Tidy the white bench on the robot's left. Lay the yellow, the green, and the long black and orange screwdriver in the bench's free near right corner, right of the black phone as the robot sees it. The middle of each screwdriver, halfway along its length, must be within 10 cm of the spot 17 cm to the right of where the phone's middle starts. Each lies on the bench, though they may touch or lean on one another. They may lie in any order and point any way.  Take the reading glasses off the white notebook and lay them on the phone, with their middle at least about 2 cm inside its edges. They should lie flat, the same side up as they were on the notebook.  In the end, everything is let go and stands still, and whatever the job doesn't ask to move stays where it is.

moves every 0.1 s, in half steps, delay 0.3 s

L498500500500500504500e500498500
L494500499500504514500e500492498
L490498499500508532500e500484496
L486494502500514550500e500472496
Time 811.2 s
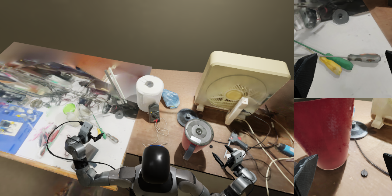C556 R600725319455527585589505545083e586730256 L430728348545558568584498446082e429720283

L488490503499522564500e502464496
L491490507498532575500e502460500
L497490512495542581500e505458506
L506494515494552585500e505456511
L516500518490560586500e508458517
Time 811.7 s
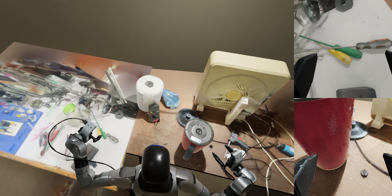C556 R600725319455527585589505545083e586730256 L427730347529575560573523436082e429715283

L526508519487568582500e508462521
L536516520484574574500e509468529
L542526517481578567500e510474531
L544532513478578559500e510482533
L543538507479572549500e510488531
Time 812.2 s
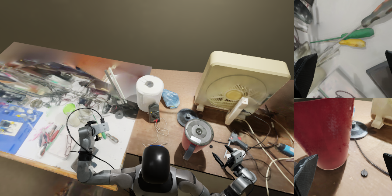C556 R600725319455527585589505545083e586730256 L431734350501591541515540410082e431706287

L538538500480564538500e507494527
L532538494481554528500e506498521
L521532494484542522500e504500516
L511520495491526513500e503502510
L504506498499512506500e500502502
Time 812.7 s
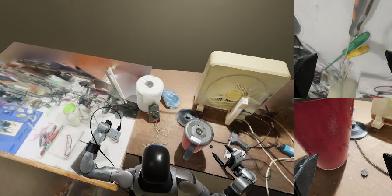C556 R600725319455527585589505545083e586730256 L441743350486595527453518413082e432703293

hold
L498492504
L496492504
L496494504
L496494504
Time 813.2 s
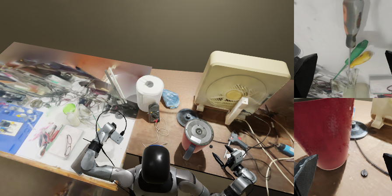C556 R600725319455527585589506545083e586730256 L443747349484596524442510419082e433703295

L496494502
L496496502
L496496502
L496496502
L494496503
L496496502
L496496502
L494496503
L494496503
L494496503
L496496500
L496496500
L496496502
L498496502
L496496502
L496496500
L496496502
L498496502
L498496502
L498496500
L496504502492498499465
L496510504484498498465
L494530505475496497478
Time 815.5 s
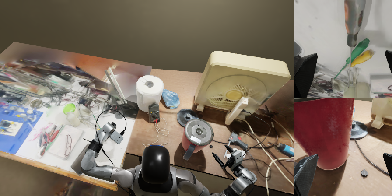C556 R600725319455527585589506545083e586730256 L442746350484596525442511419082e433703296

L494548503471494495500
L494556501477494497500
L494554501490496497500
L494542499
L496534500
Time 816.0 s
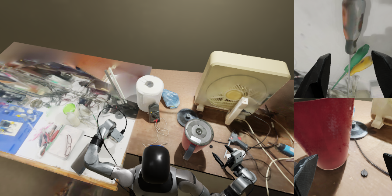C556 R600725319455527585589506545083e586730256 L442754351484598509443498418048e436703301

L498518502
L498506502
hold
hold
hold
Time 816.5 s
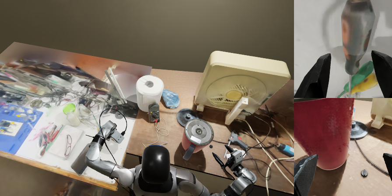C556 R600725319455527585589506545083e586730256 L442761351485599507443498418048e436705304

L498500500500498500460
L498500500500498500460
L498498500500498500466
L498498500500498500478
L498498502502498500478
L498498502502498500478
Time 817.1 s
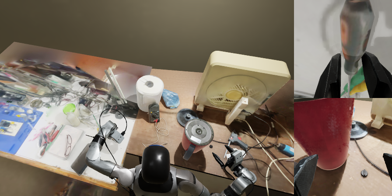C556 R600725319455527585589506545083e586730256 L442761350485599507444497418022e436705304

L500478500
L500456500
L508438479510522497490
L515434458517544492490
L524456429519564490490
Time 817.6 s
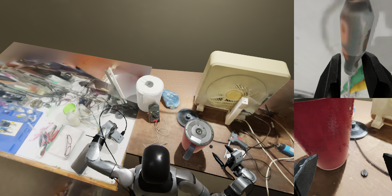C556 R600725319455527585589506545083e586730256 L441758350484598507444497417022e435704301

L533480420519578492490
L536496411513582494490
L538498409508582497490
L540500405500580500490
L535500397496578504490
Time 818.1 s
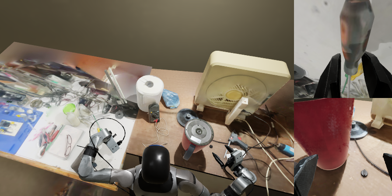C556 R600725319455527585589506545083e586730256 L445750335498597524414511451022e431705284

L534502395493576509490
L533504396491574513490
L530514406492564515490
L524524413492556517490e513498456
L519536439493538513490e509506469
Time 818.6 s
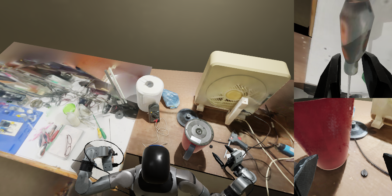C556 R600725319455527585589506545083e586730256 L450750316505597522400506498022e431709272

L510544461495524511490
L506542481496510502490
L502540484492502501490
L502532486492500499490
L503528488492500499490
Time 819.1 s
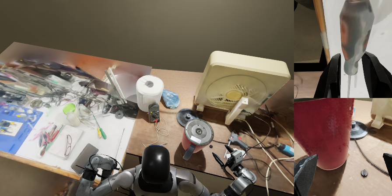C556 R600725319455527585589506545083e586730256 L453756306502598521403496524022e432711265

L505518489494500499490
L505510489494500499490
L505506489
L505504489
L503504490
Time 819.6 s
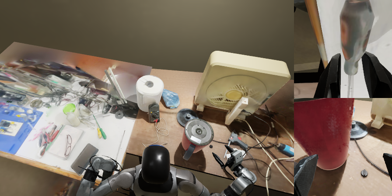C556 R600725319455527585589506545083e586730256 L453760306501598520403496523022e432714265

L503504492
L505504491
L505504491
L505504491
L505504491
L505504491
L505504491
L505504491
L505504489
L505504489
L503504492
L503504492
L505504489
L505504489
L505504491
L505504491
L505504491
L505504491
L503504492
L503504492
L503504492
L503504492
L503504492496502498514
L503506494496500498509
L503506494496500498507
L503504494
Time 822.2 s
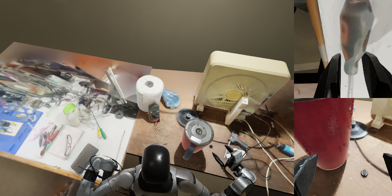C556 R600725319455527585589506545083e586730256 L453760305501598519403497523023e432714265

L503504494
L503502494
L501488494
L502472496
L499444508498494498500
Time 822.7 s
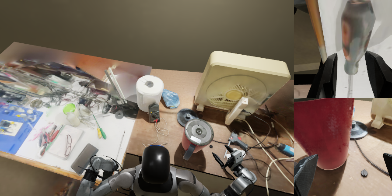C556 R600725319455527585589506545083e586730256 L453761305501598518403497523031e432713265

L495426525498486500500
L479434565498466500500
L467450600500450500500
L453470622506438497500
L447480623508434495500
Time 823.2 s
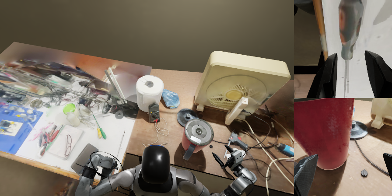C556 R600725319455527585589506545083e586730256 L452751308498599514402496517031e432706270

L439486622513434494500e502494572
L435490620515438494500
L435488616524444495500
L436484614530450497500
L440488593528456499500
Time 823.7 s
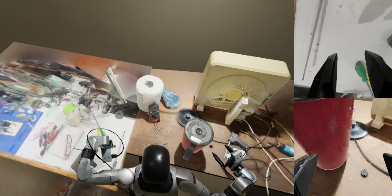C556 R600725319455527585589506545083e586730256 L441748333494599515403498475031e432703287

L449490580526462499500
L458490559522472500500
L469490548520480500500
L481488526514488500500
L490490515508494499500
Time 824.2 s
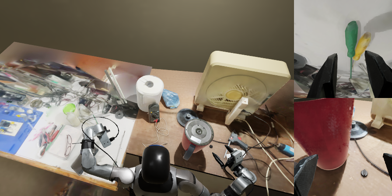C556 R600725319455527585589506545083e586730256 L431747353489595529414506449031e434704297

L497490506
L498492504
L500490502
L500490502
L500490502
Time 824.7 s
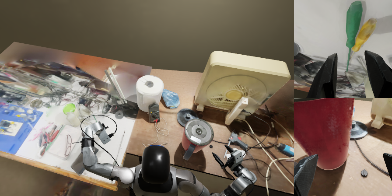C556 R600725319455527585589506545083e586730256 L429747356487594533417508445031e434705299

L500490504
L500490504
L500492502
L500494502
L500494502
L500494502
L500494502
L500494502
L500494502
L500494502
L500496502
L500496502
L500496502
L500496502
L500496502
L500496502
L500496502
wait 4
L494514501496500502539
L490528503492500503539
L488548503491500505526
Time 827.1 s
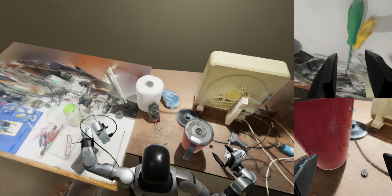C556 R600725319455527585589506545083e586730256 L429746356488593534417509445031e434705300

L490562499491500505506
L492560499494500505500
L496552498
L500542500
L500534498
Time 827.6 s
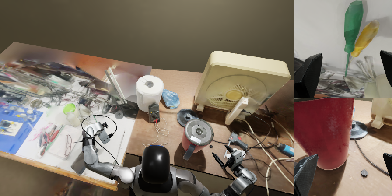C556 R600725319455527585589506545083e586730256 L427754357486594531418507443069e435706301

L500522498
L500514496
L500510496
L502510496
L500508496
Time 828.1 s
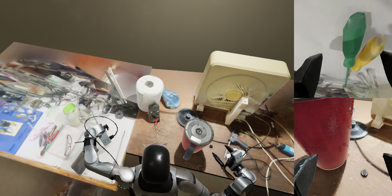C556 R600725319455527585589506545083e586730256 L427759358486594531417507444069e435707301

L499508494
L499508494
L499508494
L499508494
L499508494
L498506496
L498504496
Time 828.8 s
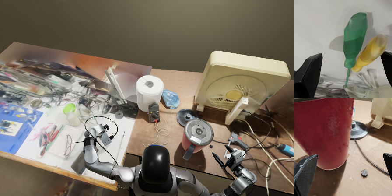C556 R600725319455527585589506545083e586730256 L428760358486594531417506444069e435707301

L498504496
L498504496
L498504496
L498504496
L498504496
L498504498
L498504498
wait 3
L502506498498500500460
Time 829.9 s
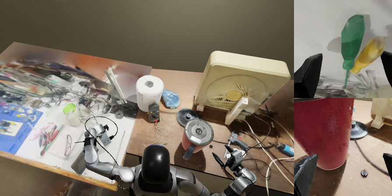C556 R600725319455527585589506545083e586730256 L427760357486594531417506444069e435707301

L502508500498500500460
L502504500500500500460
L502502502500500498463
L502502502500500500465
L502502500500500500466
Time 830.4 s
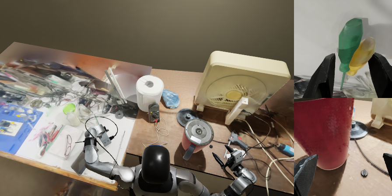C556 R600725319455527585589506545083e586730256 L427761357486594530417505444035e435707302

L502478500500502500466
L502452500
L508434467503510494490
L515432436507518487490
L525456397505530487490
